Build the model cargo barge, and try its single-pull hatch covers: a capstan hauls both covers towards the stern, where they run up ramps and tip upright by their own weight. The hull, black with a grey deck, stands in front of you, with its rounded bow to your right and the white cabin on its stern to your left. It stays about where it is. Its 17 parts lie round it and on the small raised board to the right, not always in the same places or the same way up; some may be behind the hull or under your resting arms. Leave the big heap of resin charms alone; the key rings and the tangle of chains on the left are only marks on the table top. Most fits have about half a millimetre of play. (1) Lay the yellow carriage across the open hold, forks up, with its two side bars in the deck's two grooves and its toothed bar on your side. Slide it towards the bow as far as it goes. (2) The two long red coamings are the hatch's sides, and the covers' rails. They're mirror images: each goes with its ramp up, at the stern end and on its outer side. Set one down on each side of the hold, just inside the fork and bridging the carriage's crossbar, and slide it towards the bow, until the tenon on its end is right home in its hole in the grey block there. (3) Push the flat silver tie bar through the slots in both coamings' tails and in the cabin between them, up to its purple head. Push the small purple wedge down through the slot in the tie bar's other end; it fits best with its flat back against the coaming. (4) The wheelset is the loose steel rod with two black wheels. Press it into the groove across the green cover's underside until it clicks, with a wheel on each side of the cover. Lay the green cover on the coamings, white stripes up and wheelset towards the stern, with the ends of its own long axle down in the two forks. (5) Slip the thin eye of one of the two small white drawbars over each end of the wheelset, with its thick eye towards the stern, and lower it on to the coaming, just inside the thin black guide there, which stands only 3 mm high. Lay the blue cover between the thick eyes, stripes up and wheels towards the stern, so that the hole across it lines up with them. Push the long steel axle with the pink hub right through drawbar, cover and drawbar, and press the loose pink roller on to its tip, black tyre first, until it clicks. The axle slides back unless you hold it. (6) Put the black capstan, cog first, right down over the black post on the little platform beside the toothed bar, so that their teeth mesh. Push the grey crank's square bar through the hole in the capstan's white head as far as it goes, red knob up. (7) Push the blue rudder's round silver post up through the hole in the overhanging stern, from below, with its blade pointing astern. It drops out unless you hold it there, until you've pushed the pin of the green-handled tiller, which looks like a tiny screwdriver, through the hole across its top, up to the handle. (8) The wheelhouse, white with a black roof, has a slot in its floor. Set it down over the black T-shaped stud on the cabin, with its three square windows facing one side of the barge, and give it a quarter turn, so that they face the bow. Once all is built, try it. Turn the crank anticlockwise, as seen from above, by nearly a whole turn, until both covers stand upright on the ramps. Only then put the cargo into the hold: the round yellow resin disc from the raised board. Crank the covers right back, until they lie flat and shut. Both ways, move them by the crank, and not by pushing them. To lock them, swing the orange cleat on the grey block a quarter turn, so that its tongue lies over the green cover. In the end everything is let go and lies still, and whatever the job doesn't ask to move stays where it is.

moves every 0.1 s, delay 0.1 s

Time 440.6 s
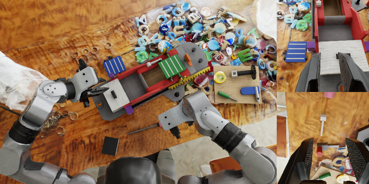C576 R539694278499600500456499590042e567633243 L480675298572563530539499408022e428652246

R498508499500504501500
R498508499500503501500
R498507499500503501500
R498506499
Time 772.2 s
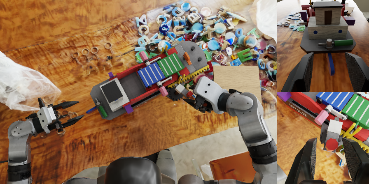C576 R537676291434567533544499590035e578645232 L459686282589521540541502409041e423683217

R499498501
R499498502
R499498501
R499497501
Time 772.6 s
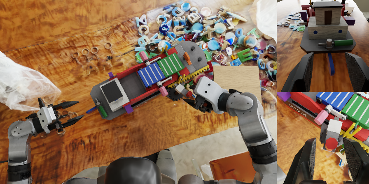C576 R537676291433567533544499590035e578645232 L459686282589521540541502409041e423683217

R500495500
R502490499
R504485499
R506482500
R508482501501502500500
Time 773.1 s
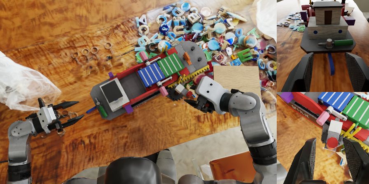C576 R538673290433566533544501590035e578644232 L459686282589521540541502409041e423683217

R507483502
R507489508501503500465
R506495513501504499465
R506498516501505499479
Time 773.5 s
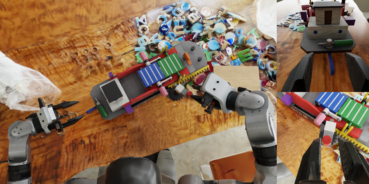C576 R541669292434567534547501588001e577643232 L459686282589521540541502409041e423683217

R507499517501506500500
R506500514501505500500
R505501514501505500500
R503503515500504500500
